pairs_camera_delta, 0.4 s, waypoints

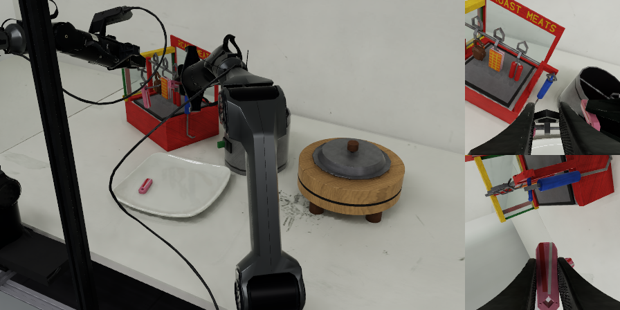R -122 -164 1256, -49 6 87, 7 100 -3, 17. L -221 -214 1243, 58 9 81, 81 -4 -58, 21. Camera 711, 0 -87 -50

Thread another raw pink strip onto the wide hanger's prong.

R: position x=-8 y=-2 z=+2 rotation rx=+0.4 ry=+0.0 rz=-0.1 grip=-17 | L: grip=-21
